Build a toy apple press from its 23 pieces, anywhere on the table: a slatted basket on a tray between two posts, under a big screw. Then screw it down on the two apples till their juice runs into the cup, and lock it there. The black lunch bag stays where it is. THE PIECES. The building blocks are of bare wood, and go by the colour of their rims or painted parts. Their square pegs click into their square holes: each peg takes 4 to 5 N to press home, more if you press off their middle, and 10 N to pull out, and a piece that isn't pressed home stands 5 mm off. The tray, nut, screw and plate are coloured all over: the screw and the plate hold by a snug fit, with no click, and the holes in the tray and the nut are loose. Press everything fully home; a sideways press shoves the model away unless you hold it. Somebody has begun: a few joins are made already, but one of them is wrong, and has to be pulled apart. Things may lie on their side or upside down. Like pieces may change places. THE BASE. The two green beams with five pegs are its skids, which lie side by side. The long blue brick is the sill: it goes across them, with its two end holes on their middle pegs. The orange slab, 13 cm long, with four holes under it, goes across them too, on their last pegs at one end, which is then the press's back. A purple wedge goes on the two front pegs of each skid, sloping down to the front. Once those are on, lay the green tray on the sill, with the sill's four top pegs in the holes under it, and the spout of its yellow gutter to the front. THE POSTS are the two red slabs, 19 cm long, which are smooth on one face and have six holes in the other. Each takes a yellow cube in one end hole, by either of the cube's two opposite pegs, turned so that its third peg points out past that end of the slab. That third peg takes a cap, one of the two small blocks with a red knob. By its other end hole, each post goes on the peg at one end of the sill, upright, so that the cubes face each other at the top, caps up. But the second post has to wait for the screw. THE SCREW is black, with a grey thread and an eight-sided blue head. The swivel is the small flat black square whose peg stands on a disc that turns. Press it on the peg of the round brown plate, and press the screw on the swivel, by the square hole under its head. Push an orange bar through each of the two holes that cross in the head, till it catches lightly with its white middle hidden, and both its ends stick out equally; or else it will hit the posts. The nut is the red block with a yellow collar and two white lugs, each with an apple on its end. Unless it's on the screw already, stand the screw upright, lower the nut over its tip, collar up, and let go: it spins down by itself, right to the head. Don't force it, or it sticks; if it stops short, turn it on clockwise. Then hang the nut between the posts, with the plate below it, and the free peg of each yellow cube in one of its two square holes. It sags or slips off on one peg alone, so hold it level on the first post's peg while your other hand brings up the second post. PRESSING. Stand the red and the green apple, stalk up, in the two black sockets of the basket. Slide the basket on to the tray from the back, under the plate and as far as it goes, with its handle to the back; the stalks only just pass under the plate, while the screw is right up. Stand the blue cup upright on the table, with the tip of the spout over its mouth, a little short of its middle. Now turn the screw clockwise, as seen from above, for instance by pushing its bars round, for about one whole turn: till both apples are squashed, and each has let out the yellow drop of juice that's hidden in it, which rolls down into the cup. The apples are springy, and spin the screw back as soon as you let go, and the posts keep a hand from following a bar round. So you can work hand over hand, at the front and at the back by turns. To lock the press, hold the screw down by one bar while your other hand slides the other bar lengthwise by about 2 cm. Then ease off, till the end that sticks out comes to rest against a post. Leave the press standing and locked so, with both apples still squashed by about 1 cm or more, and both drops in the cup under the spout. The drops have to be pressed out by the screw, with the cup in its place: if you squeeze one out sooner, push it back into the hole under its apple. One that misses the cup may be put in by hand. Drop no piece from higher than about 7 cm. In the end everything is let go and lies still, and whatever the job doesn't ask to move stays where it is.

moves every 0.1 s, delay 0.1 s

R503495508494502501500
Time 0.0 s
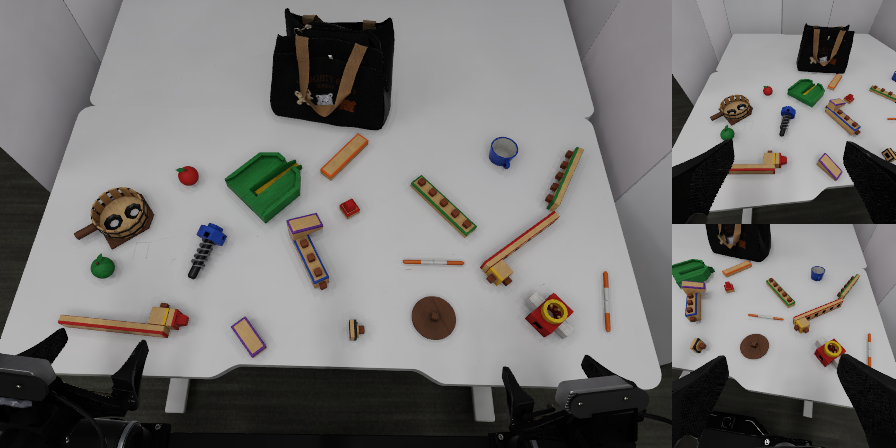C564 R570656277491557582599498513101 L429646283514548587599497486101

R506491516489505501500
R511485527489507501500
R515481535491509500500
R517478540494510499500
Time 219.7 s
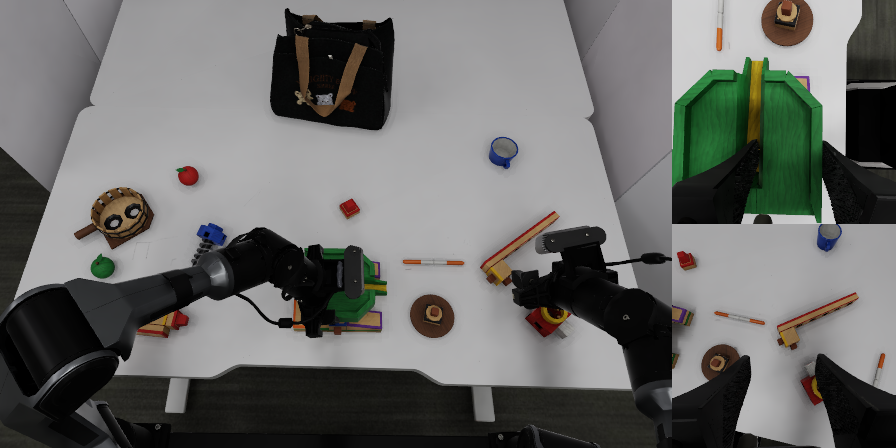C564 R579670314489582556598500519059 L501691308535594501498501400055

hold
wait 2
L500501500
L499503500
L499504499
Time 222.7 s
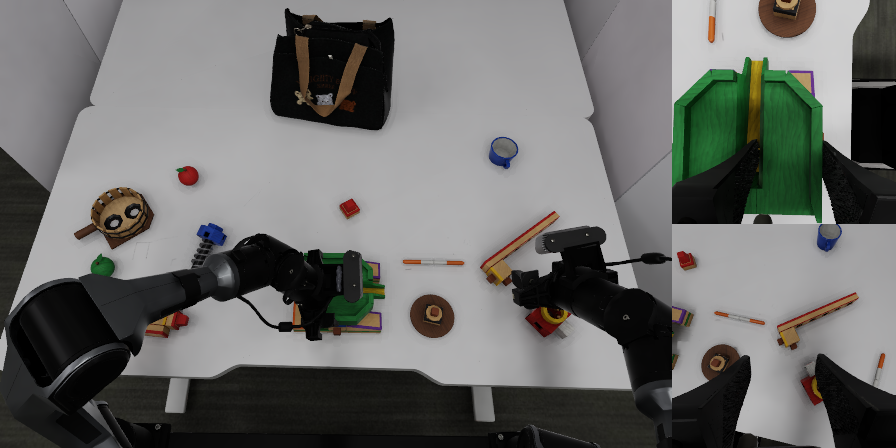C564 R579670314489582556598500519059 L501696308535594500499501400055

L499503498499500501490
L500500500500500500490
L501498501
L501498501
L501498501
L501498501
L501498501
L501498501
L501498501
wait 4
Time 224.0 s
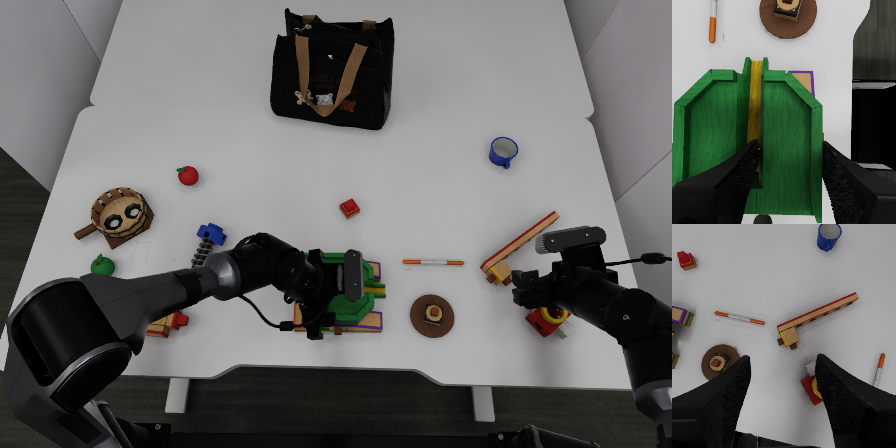C564 R579670314489582556598500519059 L501696308535594500499500400055

R498507491499495499500 L497491500501500500514
R495515483498489498500 L494484500501500500508
R492524473497483498500 L489473500500499499505
R489528467497480498500 L484466500500497499500
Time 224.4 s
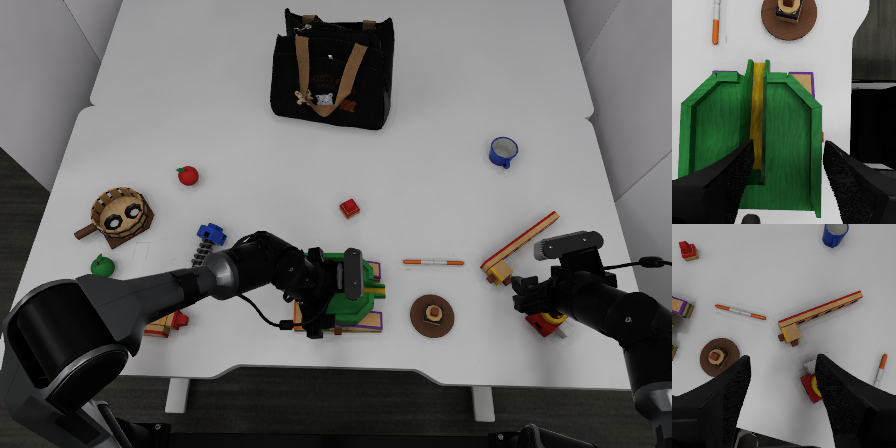C564 R579672312487583554597499526059 L501693308535594500499501400063

R490521474498485499500 L485474499499497500500
R489520474498484499500 L486487501497491500500
R489523472497483499500 L485497502494486500500
R490519476498485499500 L487499501495487500500
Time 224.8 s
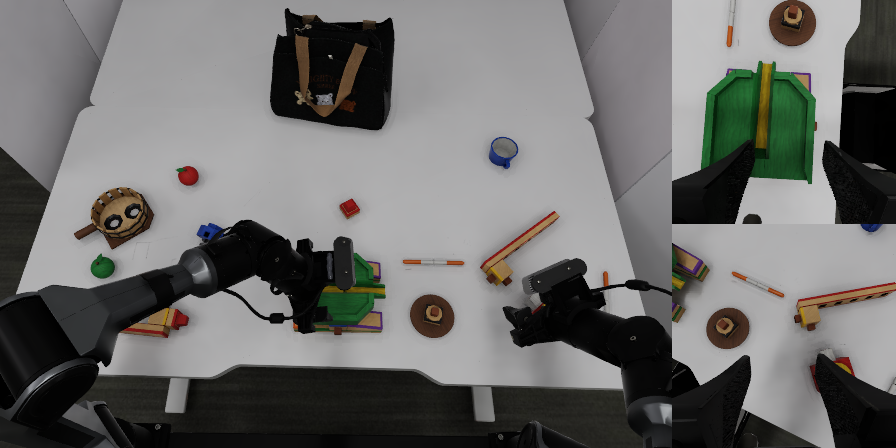C564 R576680303479585549590498543059 L498686309536593501505499400062

R488521473497483500500 L486502499494486500500
R488523470497482500500 L484503498492483499500
R489519475498485500500 L487503497493485499500
R491511484499491500500 L487503498492483499495
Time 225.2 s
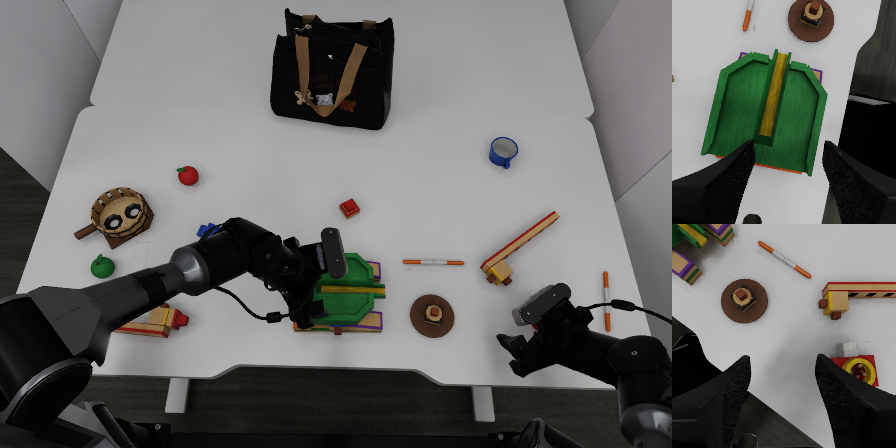C564 R574687295472586542581498559059 L495686310536593501520493402062

R494505493499496501500 L485503500492480498495
R496503496 L483504500491477498500
R496502496 L483504500490476498500
R496501496 L484503502491476497500
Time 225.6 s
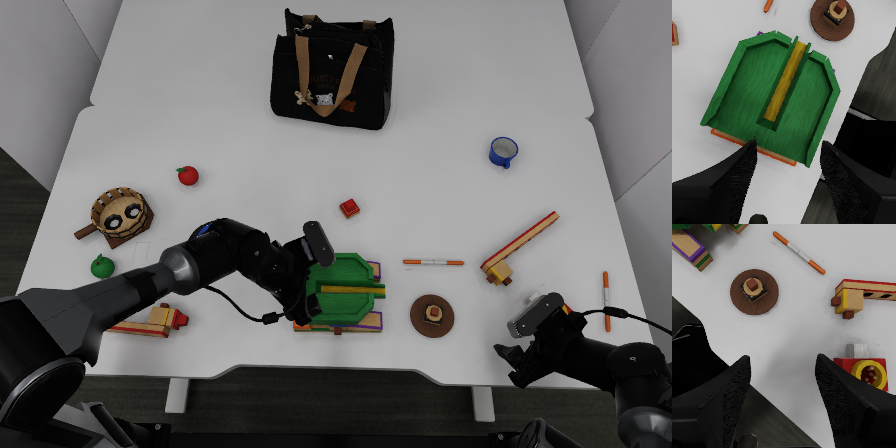C564 R573688293470587540578497563059 L490687310536593500540485410058

R496502496 L484503502491475497500
R496502496 L484503502491475497495
R496502497 L484504502491475497495
R496502497 L484504502492476497500
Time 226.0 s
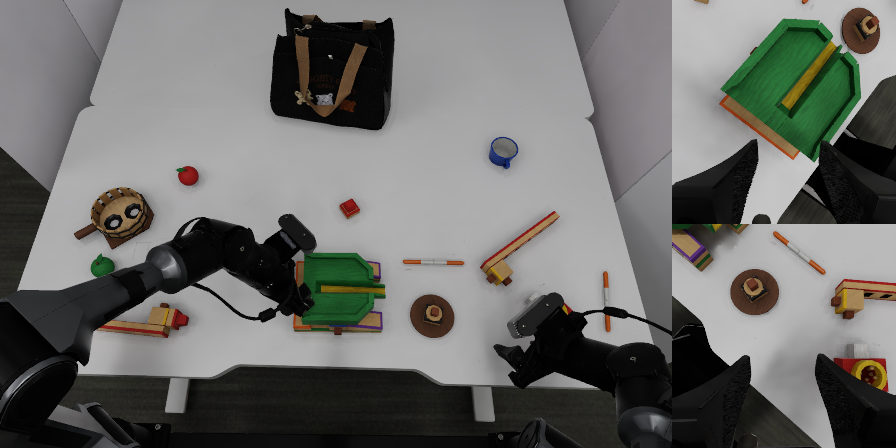C564 R573688293470587540578497563059 L486688311537593501562476425055

R496501497 L484503502492475497500
R496501496 L484503502492475497500
R496502496 L484503502491475497500
R496502496 L484504502491476497495
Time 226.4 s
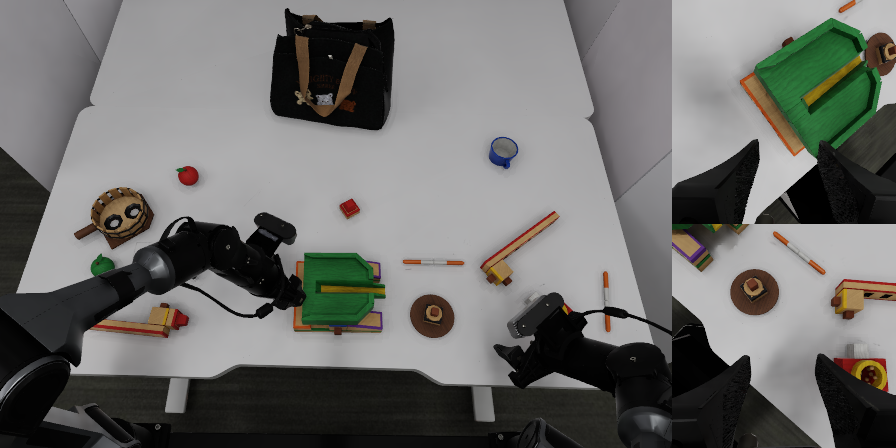C564 R573688293470587540578497563059 L482689313538592502578468447053

R496502496 L484504502492475497495
R496502497 L484504501492475497495
R496502496 L485503501492475497500
R496502497 L485503501492475497500
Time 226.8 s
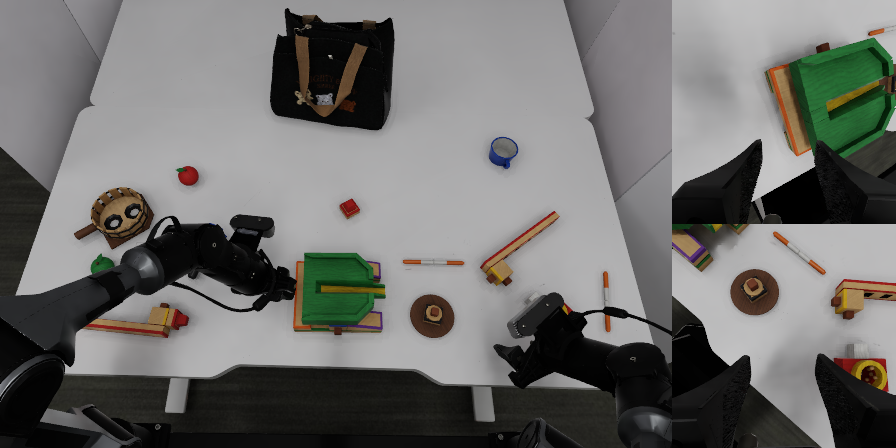C564 R573688293470587540578497563059 L477691314539592503589463472047

R497502497 L484503501492476497500
R496502496 L484504502492475497500
R496502496 L484504502492475497500
R496502497 L484504501492475497500
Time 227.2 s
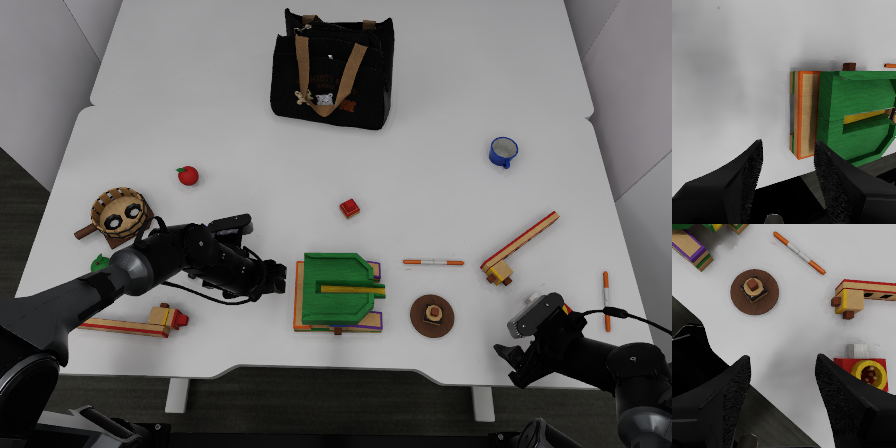C564 R573688293470587540578497563059 L473692315540591505592460500047

R496502497 L484504501492475497500
R496501497 L484504501492475497494
R496502496 L484504501492476497494
R496502496 L484504501492476496495
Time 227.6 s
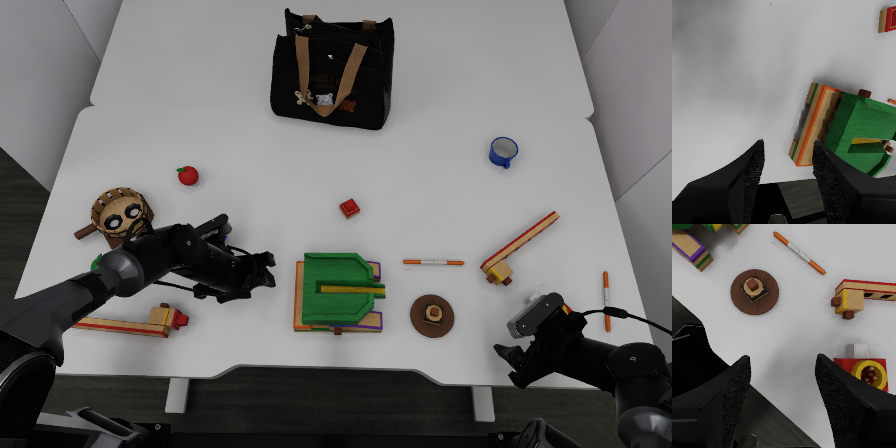C564 R573688293470587540578497563059 L469693316540591507587459528043

R496502496 L484504501492475496500
R496502497 L484504501492475496500
R496502497 L484503501492475496500
R497501497 L485503500492475497500
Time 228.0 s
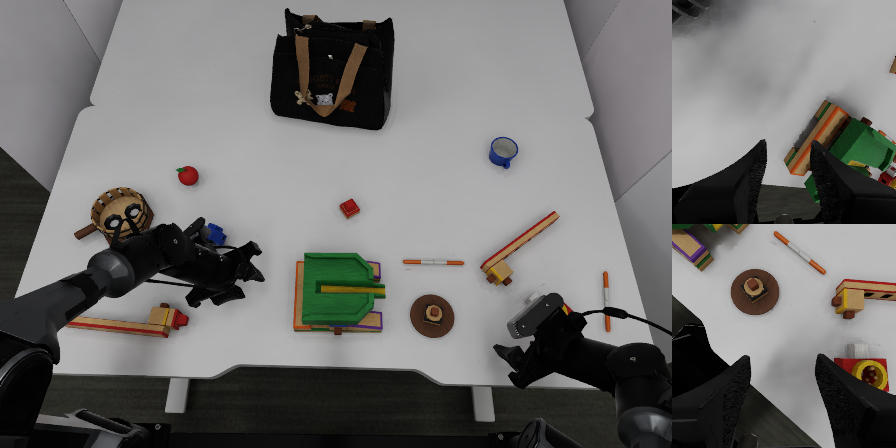C564 R572688293470587540578498563059 L464694318541591510575460553040

R497501497 L485504500492475497500
R497501497 L484504500493475496495
R497501497 L484504500493475496495
R497501497 L484504500493475496500
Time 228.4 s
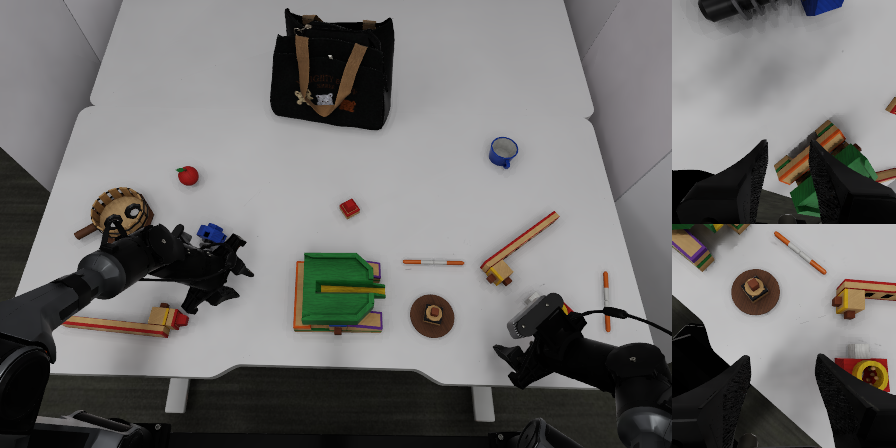C564 R572688293470587540578498563059 L460695319541590513557464574036

R497501497 L484504501492475496500
R497502497 L484504500492475496500
R497502497 L484505500492475496500
R497502497 L485505499492475495500
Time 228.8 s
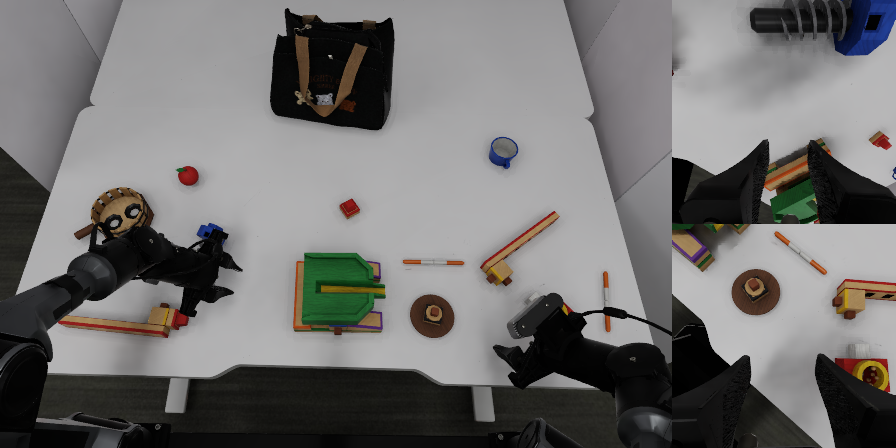C564 R572688293470587540578498563059 L456695320541590515537469588035

R498501498 L485505499492476495500
R498501498 L485506499492476495500
R498501498 L484506499492475495500
R498501498 L484507498492475496500
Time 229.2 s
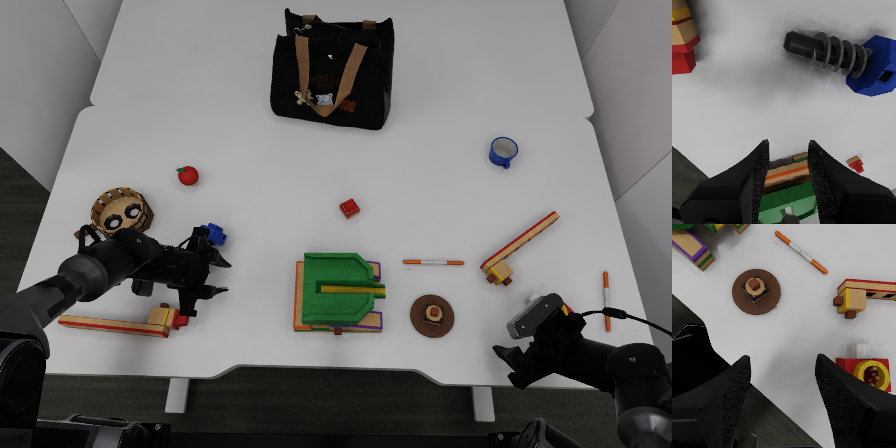C564 R572688293470587540578498563059 L452696322540589519508476597035

R498501498 L484507498492475495500
R498501498 L485507498492475495500
R498501498 L485507498492475495500
R498500499 L485508498491475495500
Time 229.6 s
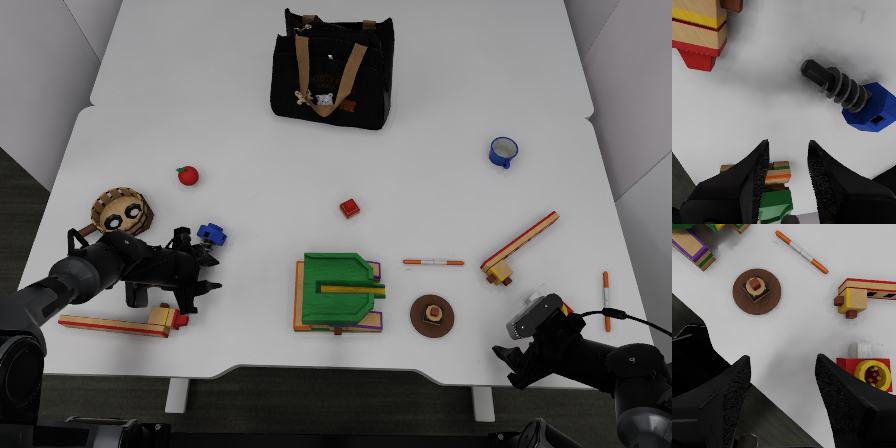C564 R572689293470587539578499563059 L447697323539589523481484597035

L484508497491475494500
L484509497491475494500
L485509497491475494500
L485509497491475494500
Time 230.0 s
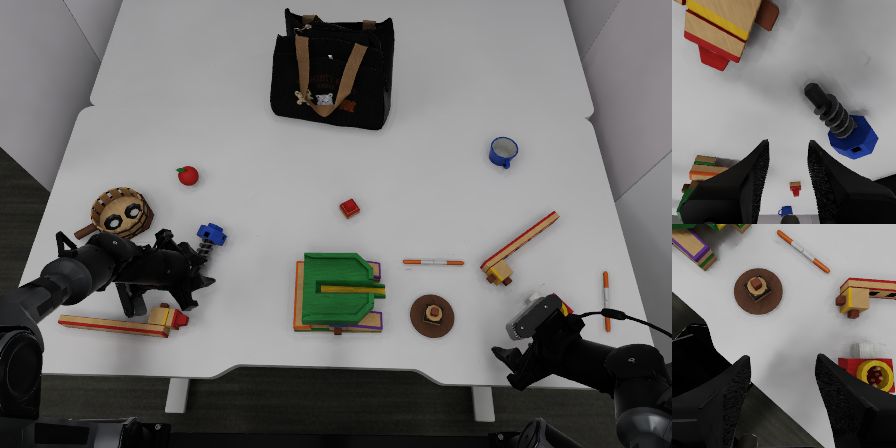C564 R572689292469587539578499563059 L443698325538589526456493589035

L485509496491475494500
L485509496491475494500
L485509496491475494500
L486509496492477494500
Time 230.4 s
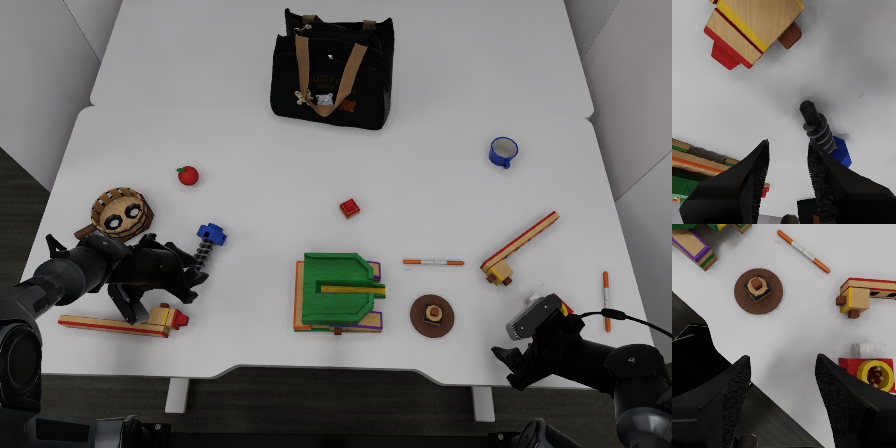C564 R572689292469587539578499563059 L438699326536589529434503575035

L487509496493479494500
L489508495494482495500
L490508495494483495500
L491508495493484495500
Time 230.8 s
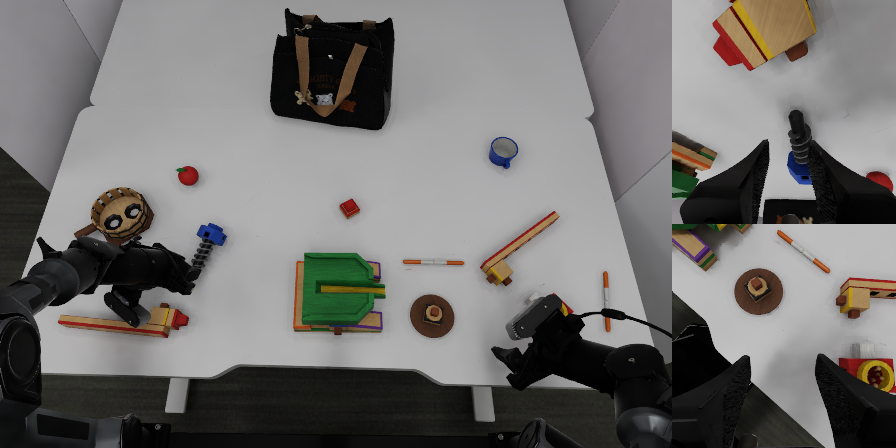C564 R572689292469587539578499563059 L434700327534588532420510559035

L491509495493484495500
L493507494495487497500
L495506495497492498500
L497505494497495499500
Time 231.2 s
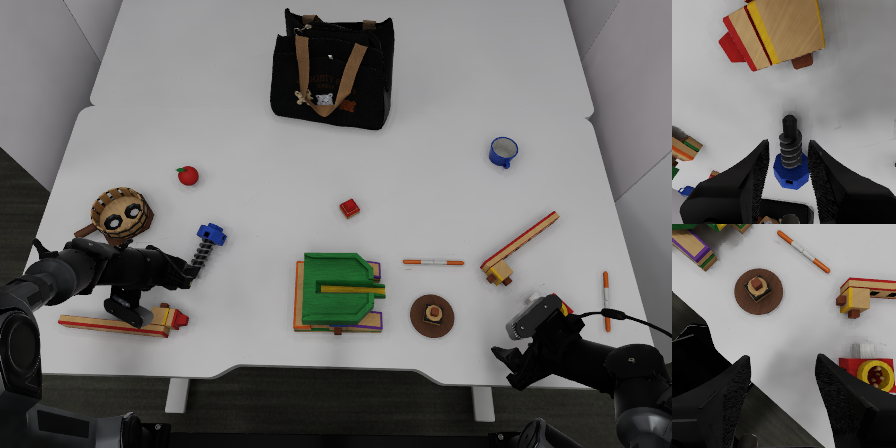C564 R572689292469587539578499563059 L432701328533588533413516547035

L498505493497497499500
L499505493498498499500
L499505493
L499506493
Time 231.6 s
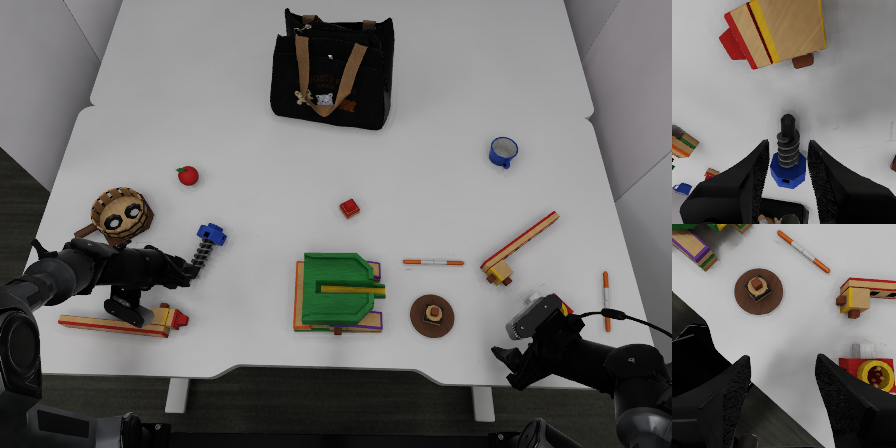C564 R572689292469587539578499563059 L432700328533588533412516544035

L499506492
L499506492
L499506492497499500500
L499506492497499500500
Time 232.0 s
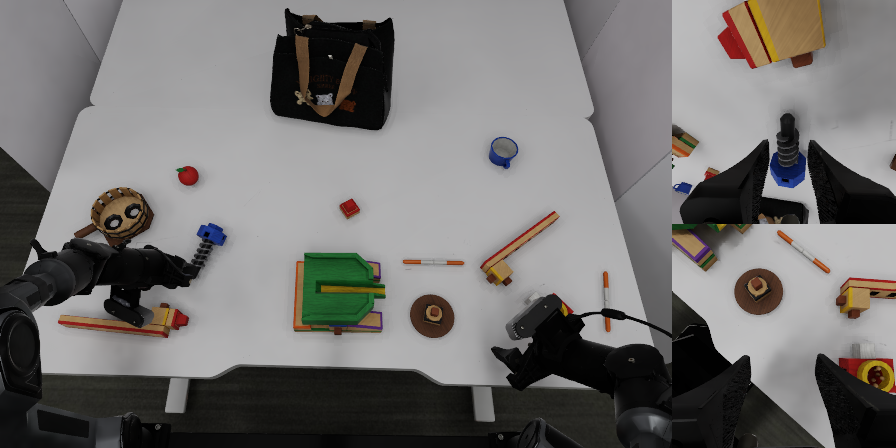C564 R572689292469587539578499563059 L432700328533588533412516544035

L499506492
L499505492
L499505492
L499506492
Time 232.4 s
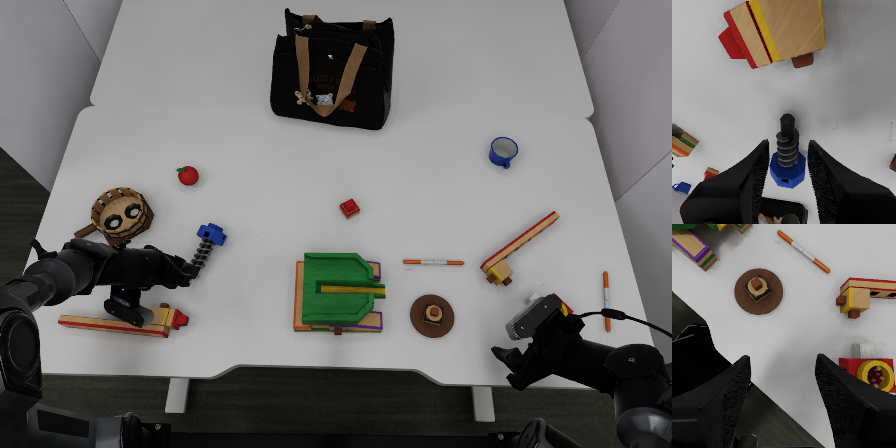C564 R572689292469587539578499563059 L432700328533588533412517544035

L499505493
L500505493
L499505493
L499505493
L499505493
L500505493
L500505493
L500505493
L499505493
L499505493
L500505493
L502513495
L504519497498499500500
L504521498
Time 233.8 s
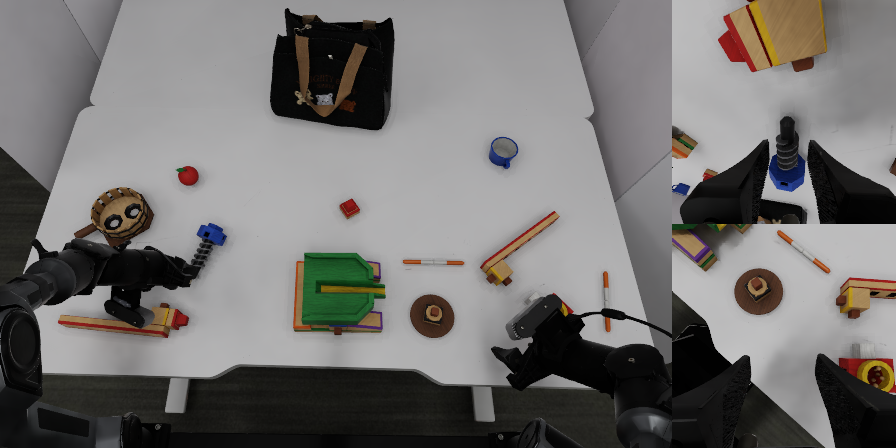C564 R572689292469587539578499563059 L432702328533589532411517543035

L504515498
L504512498
L504512497499499500500
L504513497
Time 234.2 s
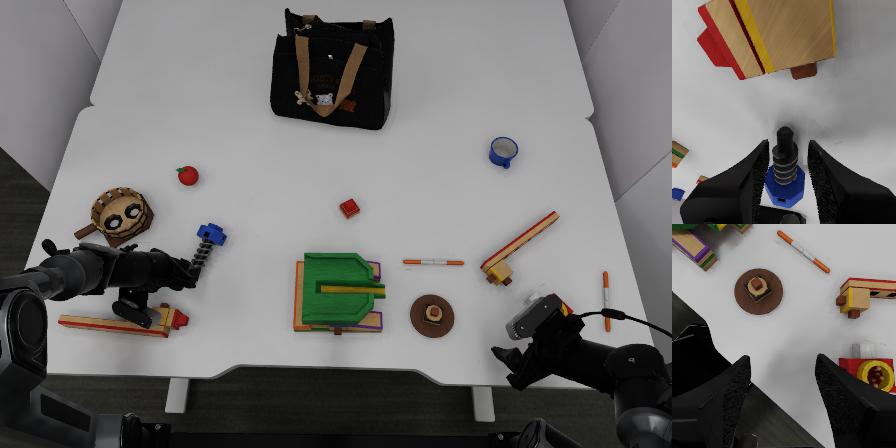C564 R572689292469587539578499563059 L433706329532589533411517543035

L504512497
L504512496499499500500
L504512496
L503510496
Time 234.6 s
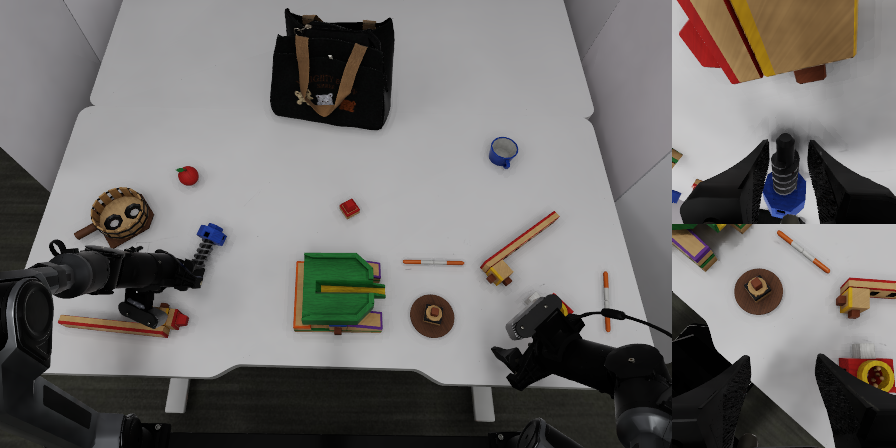C564 R572689292469587539578499563059 L434709330532589533411517542035

L502508495
L501507493
L501507493497499500492
L501507492497499500492
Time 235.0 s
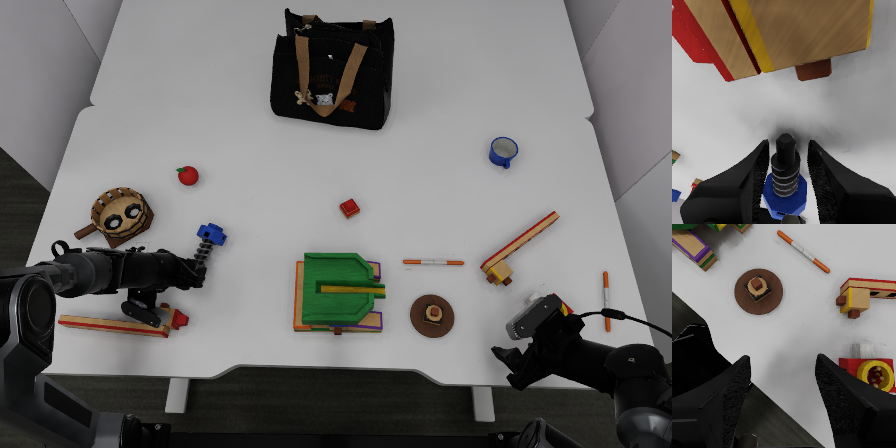C564 R572689292469587539578499563059 L434710331532588535411516542033

L502507492497499500500
L503507491497500499500
L503506491497500499500
L503506491497500499500
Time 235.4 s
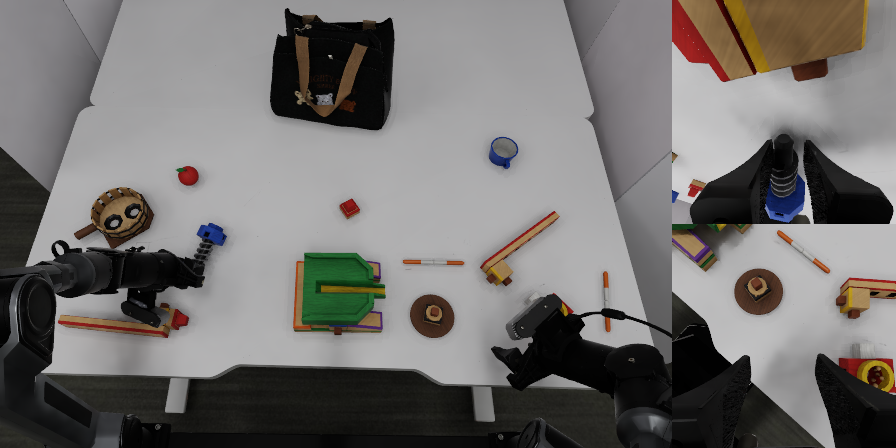C564 R572689292469587539578499563059 L434710331532588535410516541027

L503507491497500499473
L503507491497500499473
L502506492497500500484
L502506491497500500484
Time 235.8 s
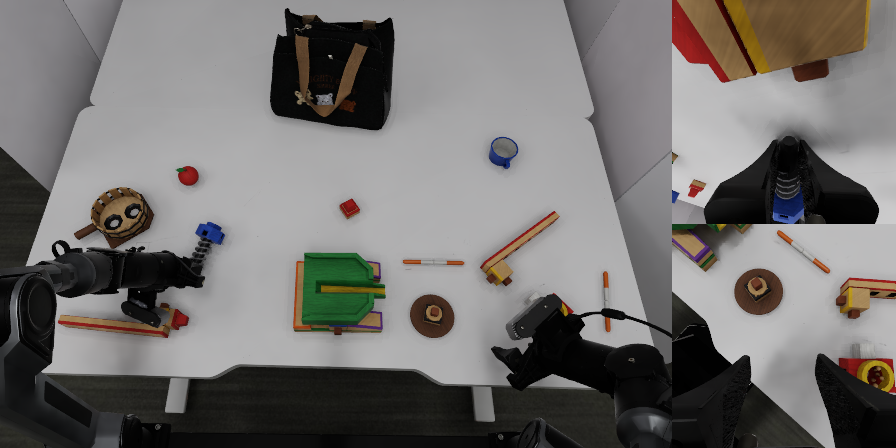C564 R572689292469587539578499563059 L434710331532588535410516541017

L502506491497500499484
L502506491497500499490
L502506491497500500490
L502506491497500500490
L502506491497500499490
L502506492497500499490
L502506491497500500490
L502506491497500500490
L502506491497500499490
L502506491497500500490
L502506491497500500490
L502506491497500499490
L502506491497500500490
L502506491497500500490
L502506491497500500490
L502506491497500500490
L502506491497500500490
L501492489
L501477487
L498467474502499502490
L497461464507500503490
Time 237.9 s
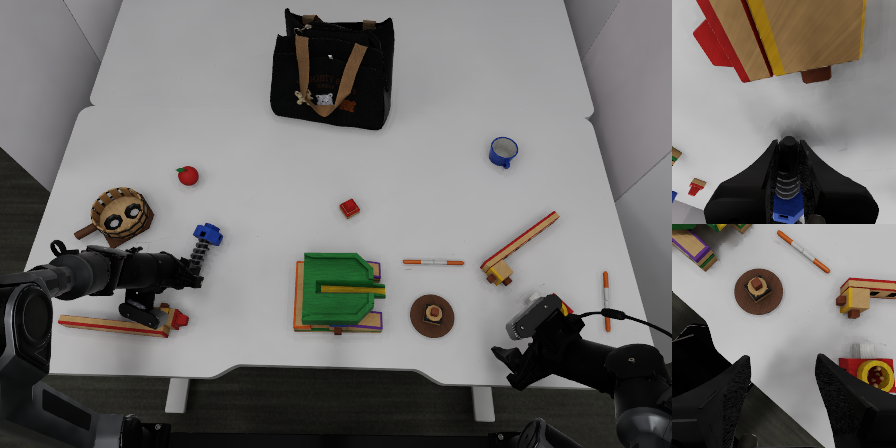C564 R572689292469587539578499563059 L434706329530589534410516540016

L496473472508506508490
L495485486507511511490
L494494501507515514490
L493498508507517516490
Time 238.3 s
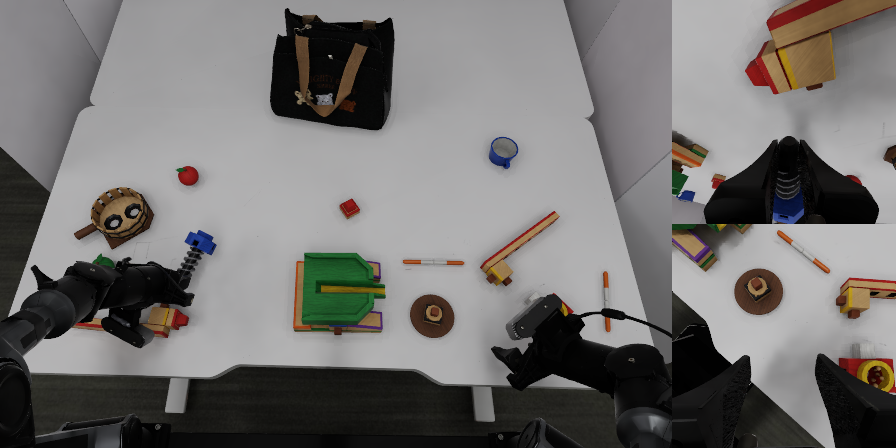C564 R572689292469587539578499563059 L432698321526589538412506547016

L494498513507519517490
L494497517508520517490
L495496520508520517490
L496496521508520517490
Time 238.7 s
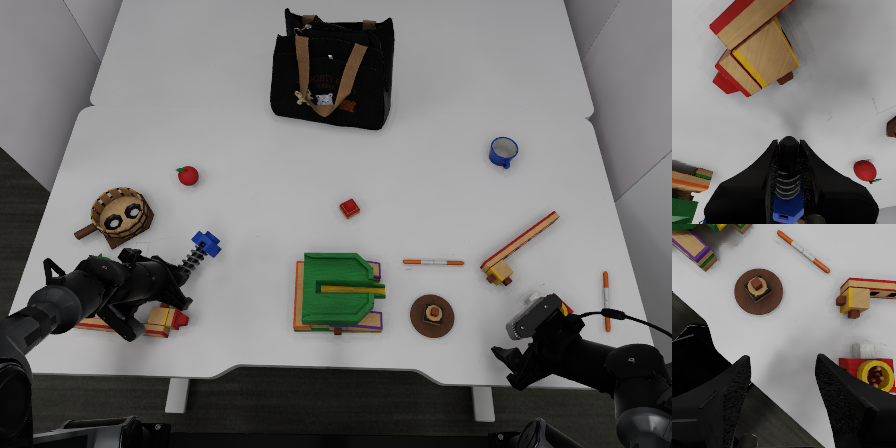C564 R572689292469587539578499563059 L431699324520590540424488564016

L498495522509520517490
L499495523509520517490
L501493524509520516490
L502492524510520515490
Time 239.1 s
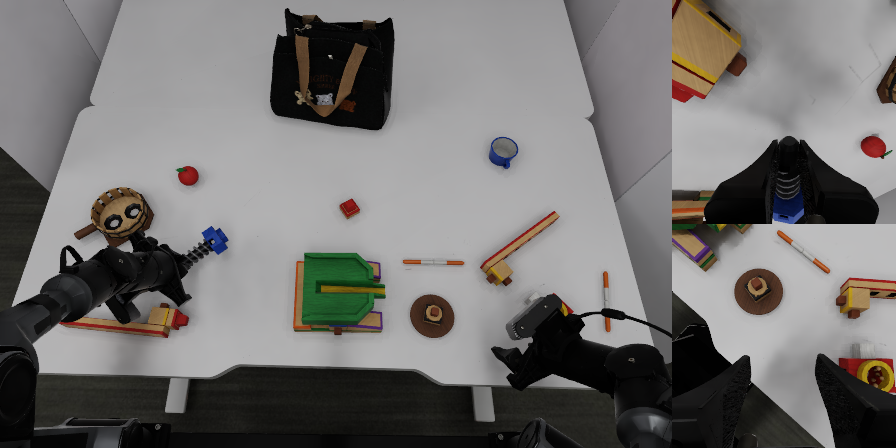C564 R572689292469587539578499563059 L431698330514589543442472577016

L504491525510520515490
L505491526511520515490
L507490527511520515490
L508489527511521515490
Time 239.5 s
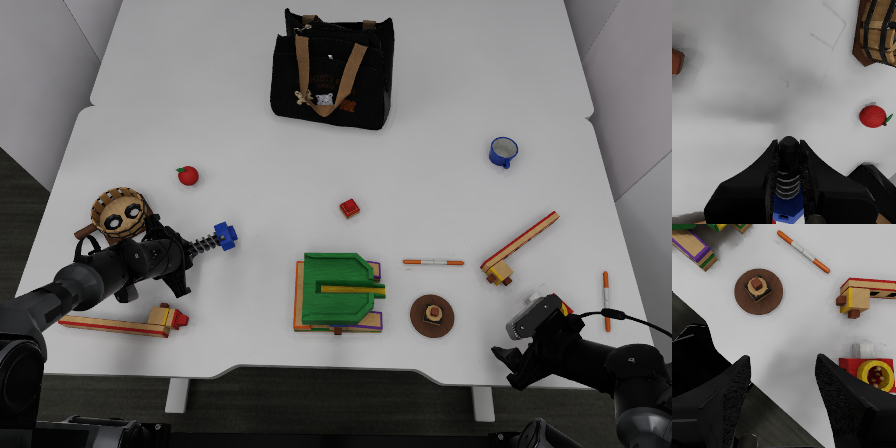C564 R572689292469587539578499563059 L433697336511587548465458584016

L511487527512521515490
L512486527512521515490
L515486527513520514490
L516485527513520513490
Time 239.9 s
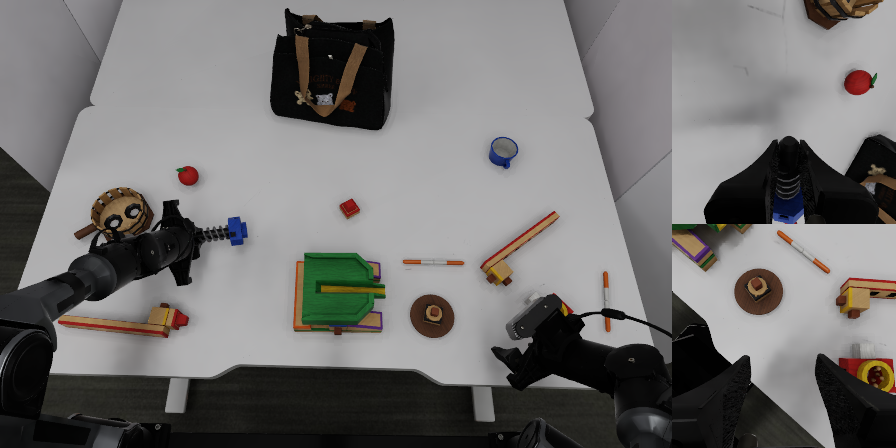C564 R572689292469587539578499563059 L437695343511583555492446584016

L519484527513520513490
L521484526514521513490
L523483526514521513490
L525482525515520512490
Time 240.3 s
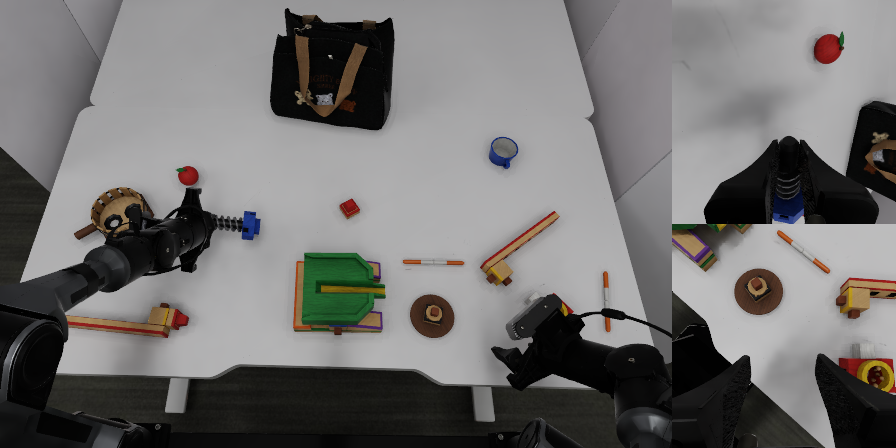C564 R572689292469587539578499563059 L444693349514578561517437576016

L527481524515520512490
L528481522515520511490
L529481521515520511490
L531481520516521510490
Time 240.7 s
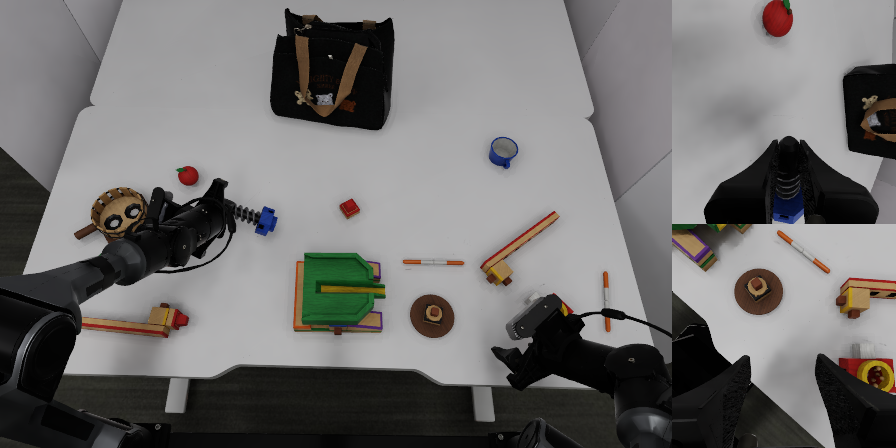C564 R572689292469587539578499563059 L452690355520572567540432561016

L533480518516521510490
L535479517516521509490
L537479515516520508490
L538478513517521508490
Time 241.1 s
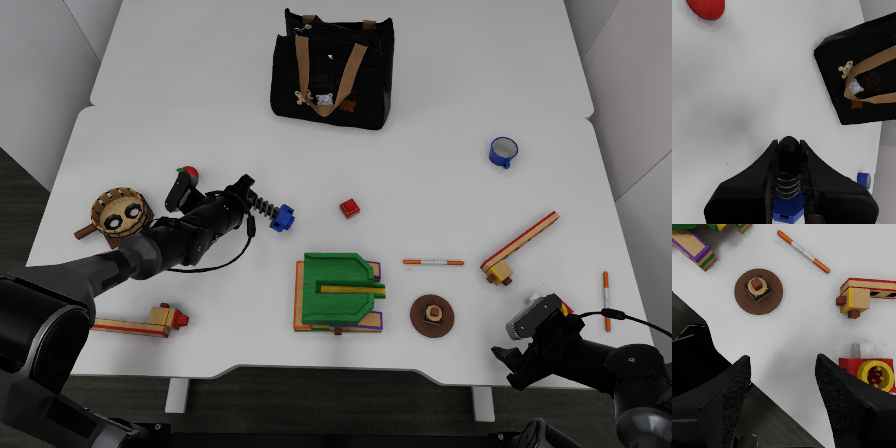C564 R572689292469587539578499563059 L463687359529565571559430541016

L540478510517521508490
L541478509517521508490
L542478506517521507490
L542478504517521507490
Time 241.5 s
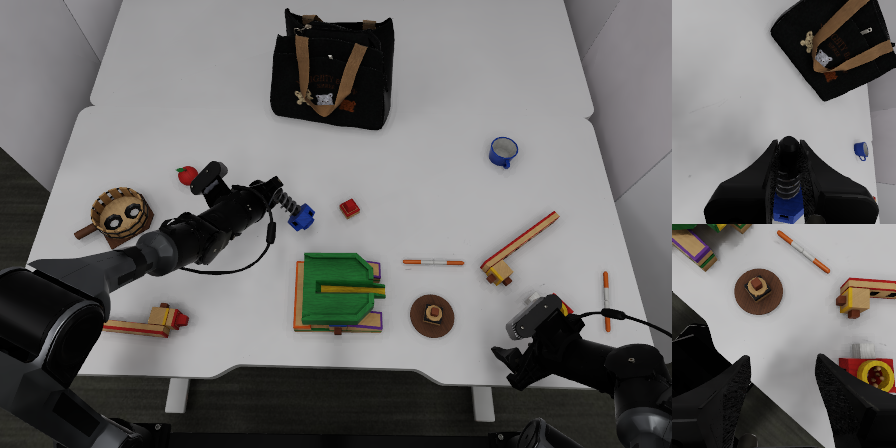C564 R572689292469587539578499563059 L475683361540558571571431516016

L543478502517522506490
L544479500518522506490
L545479497518522505490
L546479494518522505490
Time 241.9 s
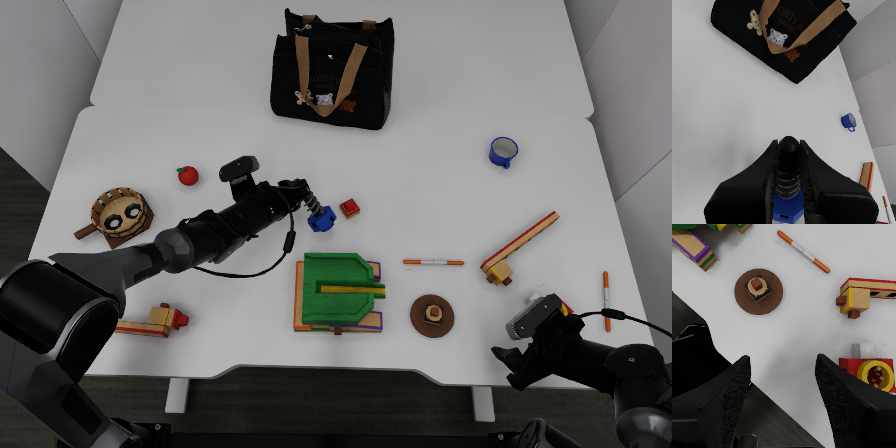C564 R572689292469587539578499563059 L488680360553551568576436488016

L545478491517521504490
L545479489517522503490
L544479487518522503490
L544480485518522502490
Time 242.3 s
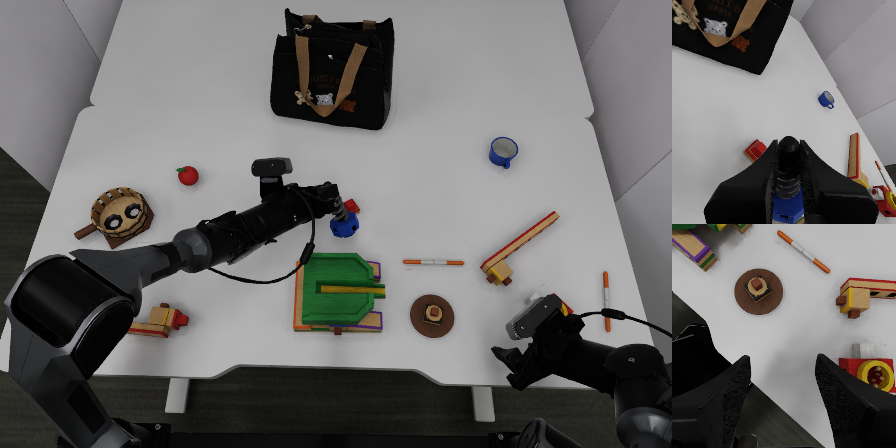C564 R572689292469587539578499563059 L502677356566544561573444462016

L544481481518522502490
L544481479517522501490
L542482476517522501490
L541482475517522501490
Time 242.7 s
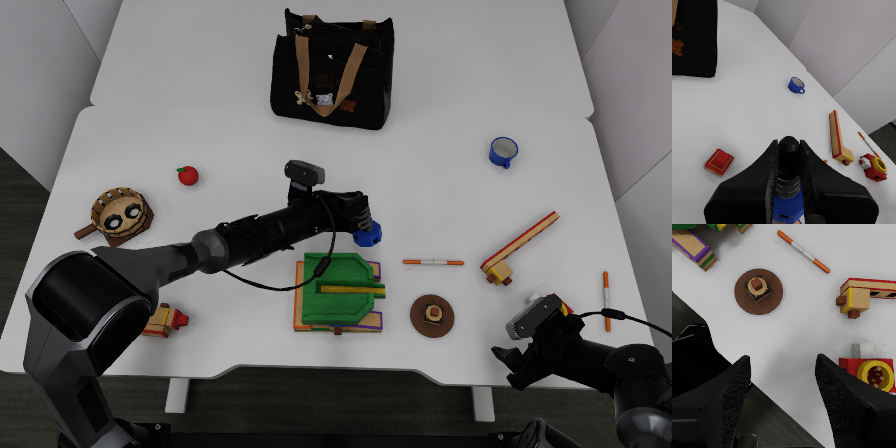C564 R572689292469587539578499563059 L515675349578538550563454437016

L529484482513515500490
L528484481513515499490
L530485477514517499490
L524486482511514499490
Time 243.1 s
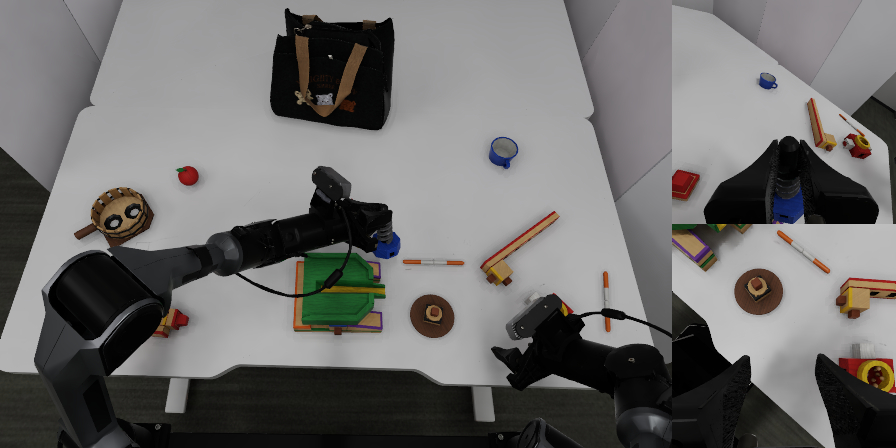C564 R572689292469587539578499563059 L525673342585534539551463422016

L525486478512516498490
L527486474513517498490
L522486479511514498490
L524487475511515498490
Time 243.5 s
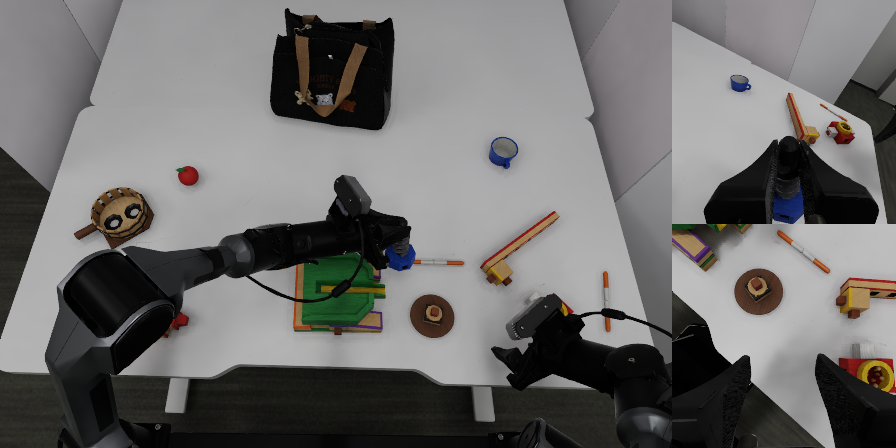C564 R572689292469587539578499563059 L532673334591532528537472411016

L525487471513517498490
L520488477511514497490
L521488472511516497490
L522489469512518497490
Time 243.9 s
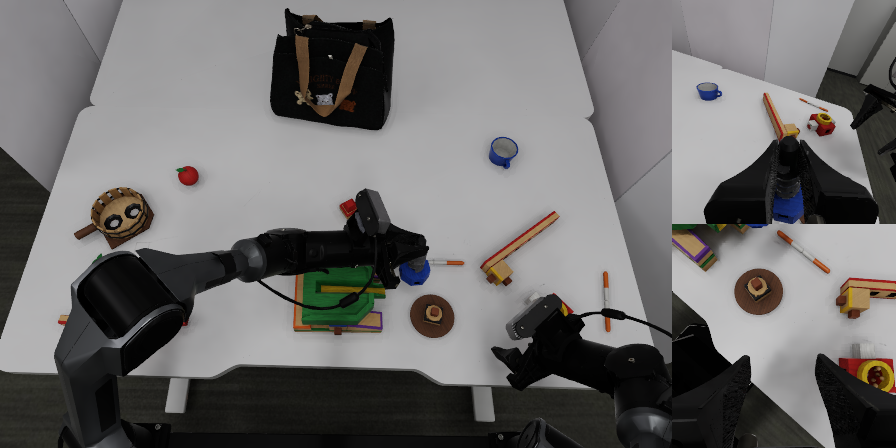C564 R572689292469587539578499563059 L538672326594530516522481404016

L518489475510514497490
L517489473510515497490
L515490474510514497490
L514490475509514497490
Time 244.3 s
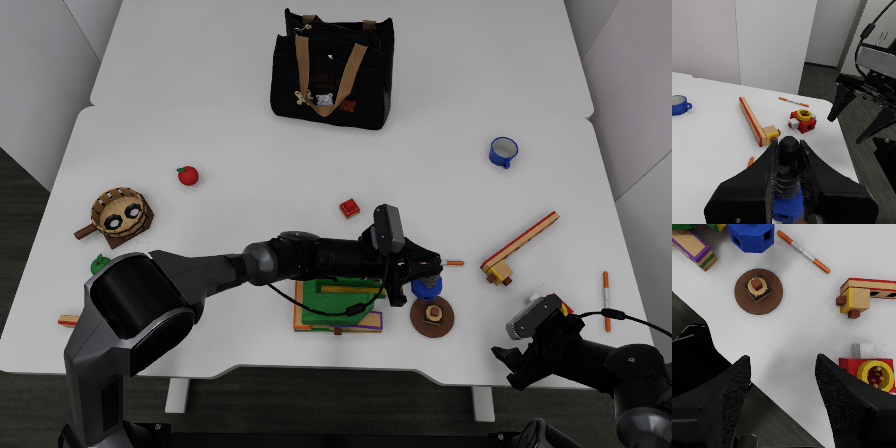C564 R572689292469587539578499563059 L544672317596528503506489401016

L512493477508512496490
L510494480507510496490
L508495484506509496490
L507493488505507497490
